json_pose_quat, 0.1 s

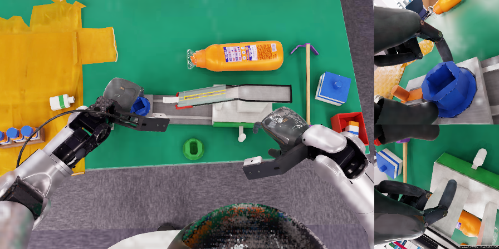R 314 -193 133, -1 17 -99, 84 54 9, 54, tips 25 112 133, 35 139 156, 23 95 76, -2 102 77, -25 106 74. L 444 157 39, 4 -1 -100, -96 29 -4, 47, tips 48 -120 120, 49 -143 150, 20 -97 66, 0 -104 68, -17 -108 66. Camera 145 9 985, 24 0 -97, -1 -100 0
{"right": {"position": [0.314, -0.193, 0.133], "rotation": [0.043, -0.473, -0.877, -0.074], "gripper": 0.054, "thumb": [0.025, 0.112, 0.133], "index": [0.035, 0.139, 0.156], "middle": [0.023, 0.095, 0.076], "ring": [-0.002, 0.102, 0.077], "little": [-0.025, 0.106, 0.074]}, "left": {"position": [0.444, 0.157, 0.039], "rotation": [0.012, -0.597, 0.802, -0.016], "gripper": 0.047, "thumb": [0.048, -0.120, 0.120], "index": [0.049, -0.143, 0.150], "middle": [0.020, -0.097, 0.066], "ring": [0.000, -0.104, 0.068], "little": [-0.017, -0.108, 0.066]}}

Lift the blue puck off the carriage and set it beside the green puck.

{"right": {"gripper": 0.052, "thumb": [0.025, 0.111, 0.133]}, "left": {"position": [0.443, 0.158, 0.051], "rotation": [0.001, -0.597, 0.802, -0.010], "gripper": 0.043, "thumb": [0.048, -0.119, 0.120]}}
